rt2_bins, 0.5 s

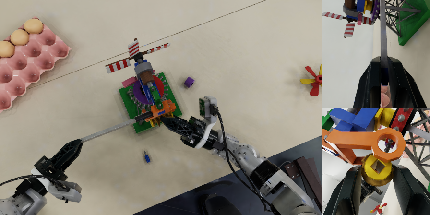R 314 -13 109, 60 72 36, 49 2 -87, 32. L 320 182 110, 51 -85 -13, -27 -1 -96, 8. Camera 141 53 829, 26 -9 -96, -33 -94 0

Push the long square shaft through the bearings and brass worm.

0 134 129 128 128 128 128 253 128 128 128 128 128 128 255
